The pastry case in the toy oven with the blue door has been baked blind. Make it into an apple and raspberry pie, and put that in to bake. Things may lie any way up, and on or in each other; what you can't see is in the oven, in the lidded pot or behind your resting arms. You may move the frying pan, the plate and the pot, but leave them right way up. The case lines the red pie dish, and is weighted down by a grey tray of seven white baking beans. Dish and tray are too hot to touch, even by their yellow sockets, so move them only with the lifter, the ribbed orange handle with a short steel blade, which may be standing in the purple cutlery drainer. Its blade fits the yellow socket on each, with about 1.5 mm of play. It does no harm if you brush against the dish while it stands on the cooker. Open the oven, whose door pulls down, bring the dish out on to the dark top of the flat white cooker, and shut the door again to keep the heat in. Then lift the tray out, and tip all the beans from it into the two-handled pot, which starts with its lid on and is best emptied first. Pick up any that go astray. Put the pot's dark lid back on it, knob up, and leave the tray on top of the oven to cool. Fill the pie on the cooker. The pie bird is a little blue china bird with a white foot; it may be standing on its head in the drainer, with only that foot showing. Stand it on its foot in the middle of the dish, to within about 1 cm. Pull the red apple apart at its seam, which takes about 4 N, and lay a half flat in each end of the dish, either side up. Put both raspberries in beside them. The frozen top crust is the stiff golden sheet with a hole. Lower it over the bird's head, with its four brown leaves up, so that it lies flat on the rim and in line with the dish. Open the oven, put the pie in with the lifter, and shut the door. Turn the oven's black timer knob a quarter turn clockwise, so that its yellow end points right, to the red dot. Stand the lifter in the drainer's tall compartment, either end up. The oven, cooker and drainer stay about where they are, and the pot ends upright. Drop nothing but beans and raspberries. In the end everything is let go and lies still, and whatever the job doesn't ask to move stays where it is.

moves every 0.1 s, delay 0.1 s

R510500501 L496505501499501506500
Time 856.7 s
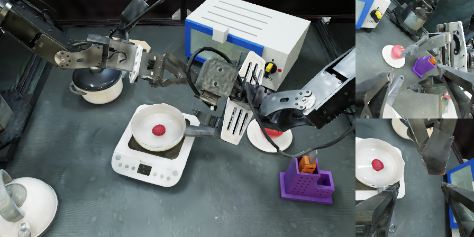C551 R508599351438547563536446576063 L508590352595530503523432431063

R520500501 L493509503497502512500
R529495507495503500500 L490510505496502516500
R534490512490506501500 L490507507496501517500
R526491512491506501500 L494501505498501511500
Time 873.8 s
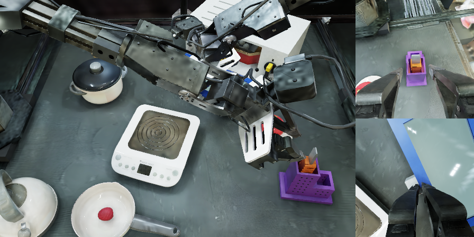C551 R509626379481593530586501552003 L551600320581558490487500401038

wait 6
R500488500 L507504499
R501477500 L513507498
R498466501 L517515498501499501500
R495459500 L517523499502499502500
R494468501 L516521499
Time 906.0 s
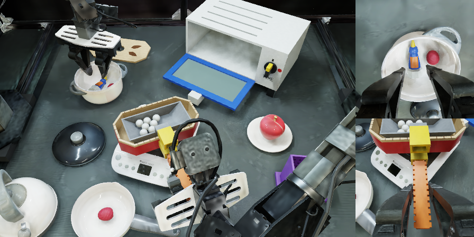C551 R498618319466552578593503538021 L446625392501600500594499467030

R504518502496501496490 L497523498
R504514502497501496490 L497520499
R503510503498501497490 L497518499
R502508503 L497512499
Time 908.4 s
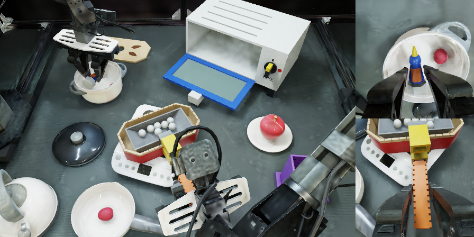C551 R500623318469556577593501537021 L444625391499600499594501467021

R500499495 L497463509500497499490
R500501498 L498470509501497498490
L492475515501495498490
L485477520501493498490
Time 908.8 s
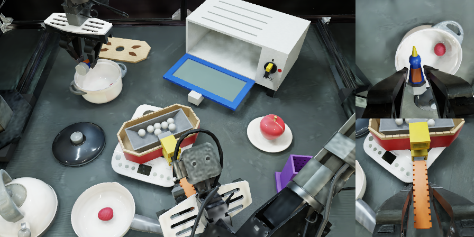C551 R500623317469557576593501537021 L442616393499600498595501470021

L481476526501492498490
L478486527501490498490
L477496529501490498490
L478502526501491499490
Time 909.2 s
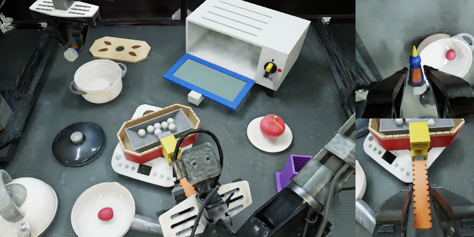C551 R500623317469557576593501537021 L433611401500600498598500480021

L482512520501493499490
L487518513501495500490
L492520509500497500490
L494518507500498500490
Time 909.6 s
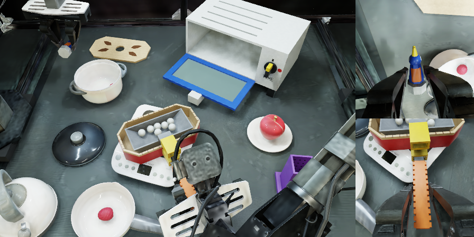C551 R500623317469557576593501537021 L427616408500600499599500488021

L496515506
L498510504
L499507504500499500490
L499507503
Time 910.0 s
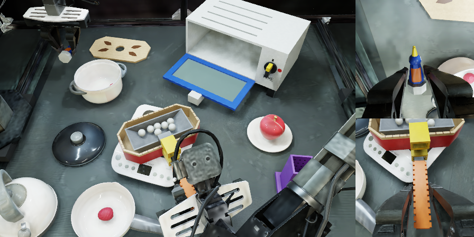C551 R500623317469557576593501537021 L425621410500600499600500490021

L499508502
L499507502
L499507502500499500490
L499507502
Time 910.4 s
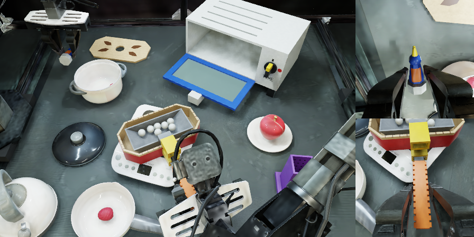C551 R500623317469557576593501537021 L424623410500600499600500491021

L500504502
L501501501
hold
hold
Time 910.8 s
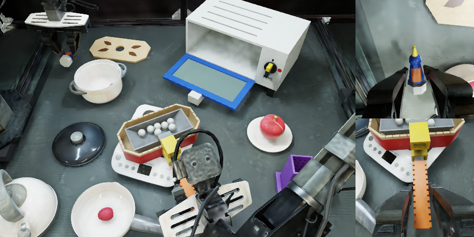C551 R500623317469557576593501537021 L424625411500600499600500492021

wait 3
R502500496 L501506501
R504499493500499500490 L502513501501501499490
R507500489500498500490 L502516500
R508500486500497500490 L501516500
R510500484 L500515499
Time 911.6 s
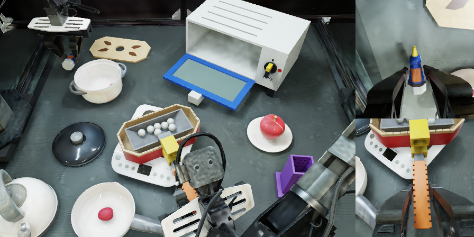C551 R501623315467557576592502539021 L424629411501600500600499492021

R510500484500498499490 L500514499
R509493486 L500509500
R507485489 L500504500
R503478496
